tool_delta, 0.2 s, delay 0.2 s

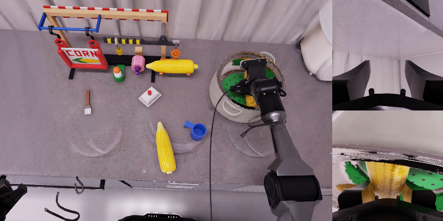R 335 685 408, 24 81 53, -97 26 4, 45. L -436 601 32, -51 58 64, -79 -1 -62, 52. Camera 772, 2 91 40, 100 -2 0

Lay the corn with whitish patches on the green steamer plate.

R502498501500501500455 L500500500500500500501
